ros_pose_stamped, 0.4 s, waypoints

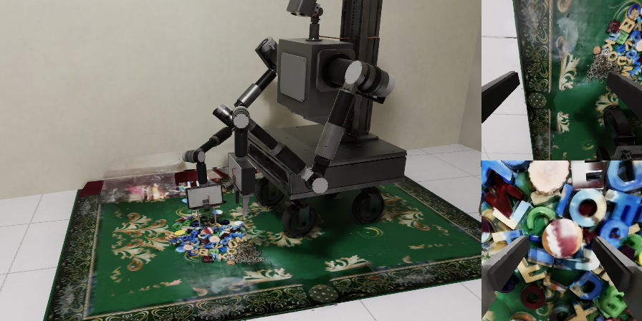R 473 7 53, -3 18 -98, 99 -12 -6, 59. L 465 407 317, 0 -2 -100, -4 -100 2, 82. Camera 904 1614 945, -32 -88 -34, -94 34 0
right_pose: {position: {x: 0.4735, y: 0.0069, z: 0.0527}, orientation: {x: -0.745, y: -0.660, z: -0.048, w: 0.080}}
right_gripper: {position: 0.0590}
left_pose: {position: {x: 0.4648, y: 0.4075, z: 0.3173}, orientation: {x: 1.000, y: -0.022, z: -0.002, w: 0.008}}
left_gripper: {position: 0.0818}

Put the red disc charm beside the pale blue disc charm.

right_pose: {position: {x: 0.4741, y: 0.0088, z: 0.0427}, orientation: {x: -0.744, y: -0.661, z: -0.047, w: 0.080}}
right_gripper: {position: 0.0588}
left_pose: {position: {x: 0.4651, y: 0.4074, z: 0.3175}, orientation: {x: 1.000, y: -0.022, z: -0.002, w: 0.007}}
